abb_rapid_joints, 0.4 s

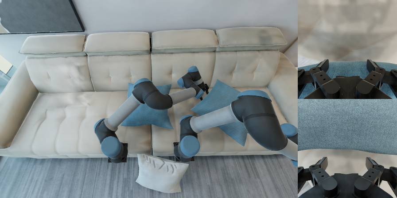R joints -279 -59 94 -88 -65 -153, 163 -771 508, 51 46 -73, 70 -71 4, 85. L joints -238 -31 54 -125 -131 -108, 444 -490 513, -47 -49 -74, 73 -69 0, 85. Camera -186 -12 1516, 53 2 -85, -1 -100 -3
T_ROB_R: MoveAbsJ [-279.0,-58.9,93.6,-88.4,-64.7,-152.7], vmax, fine, tool0;
T_ROB_R: g_MoveTo 84.6;
T_ROB_L: MoveAbsJ [-237.6,-31.2,53.7,-125.1,-131.1,-108.3], vmax, fine, tool0;
T_ROB_L: g_MoveTo 85.0;

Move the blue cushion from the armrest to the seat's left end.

T_ROB_R: MoveAbsJ [-277.9,-60.5,92.3,-85.2,-64.5,-152.9], vmax, fine, tool0;
T_ROB_L: MoveAbsJ [-237.6,-33.2,53.5,-123.6,-131.2,-108.4], vmax, fine, tool0;
